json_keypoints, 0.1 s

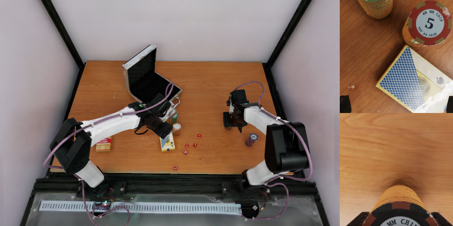R 313 -278 55, 33 -2 -94, 2 -100 3, 39. L 253 49 108, 26 -27 -93, -68 -74 3, 67. Camera -175 4 934, 52 1 -85, 1 -100 -1
{"right": {"points": [273.9, -275.7, 168.2, 312.8, -248.8, 54.1, 314.1, -308.0, 55.9]}, "left": {"points": [221.8, 81.1, 219.7, 223.4, 16.7, 109.6, 281.9, 80.5, 107.2]}}

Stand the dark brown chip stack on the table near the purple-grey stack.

{"right": {"points": [276.7, -283.3, 171.1, 324.9, -270.1, 61.5, 326.2, -290.0, 61.5]}, "left": {"points": [222.2, 64.5, 222.3, 224.1, -0.7, 112.7, 286.2, 59.2, 112.1]}}
